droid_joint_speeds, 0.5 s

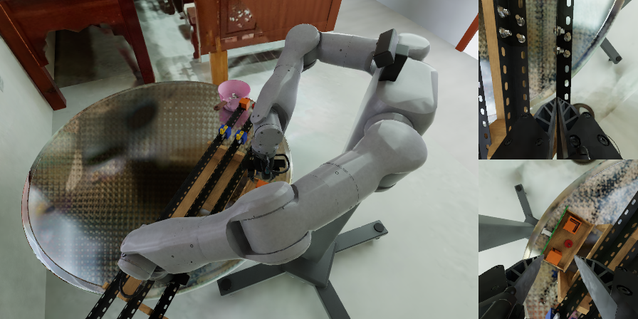R joints -4 -88 -16 -94 29 59 51, 276 124 151, 0 5 -100, 88 47 2, 51. L joints -11 -31 61 -55 -32 -18 -55, 389 527 103, -1 -6 -100, -100 -2 1, 2. Camera 120 640 940, 26 -56 -78, -91 -42 0

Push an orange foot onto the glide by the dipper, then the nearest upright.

[-0.12, -0.01, -0.05, 0.11, 0.13, 0.01, -0.20, 0.38, 0.00, 0.00, 0.00, 0.00, 0.00, 0.00, 0.00, 1.00]
